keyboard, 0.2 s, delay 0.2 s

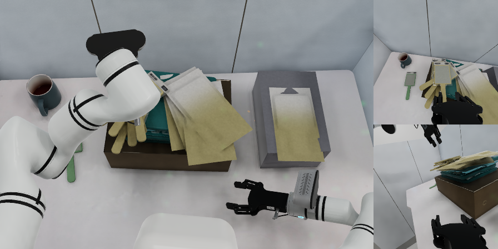R 138 951 297, -88 39 27, 38 24 89, 62. L -103 717 431, -8 91 42, 98 -1 19, 41. Camera 1030, 1 88 47, 100 -1 0

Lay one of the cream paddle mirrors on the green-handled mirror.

R> d2 r10 s2 k3 e2 j2 x35 L> a2 f20 w3 x1
